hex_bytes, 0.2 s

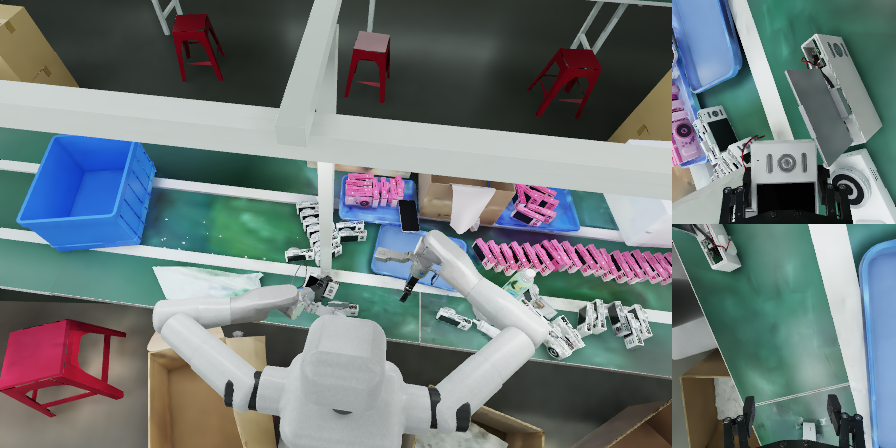R 266 1195 507, -13 99 -7, 41 11 91, 70. L -15 1229 527, 44 74 52, -39 67 -63, 59. Camera 1350, 1 84 55, 100 -2 0

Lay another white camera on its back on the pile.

5938858D17935C37F30006ED8F87DB60683F57EBC0
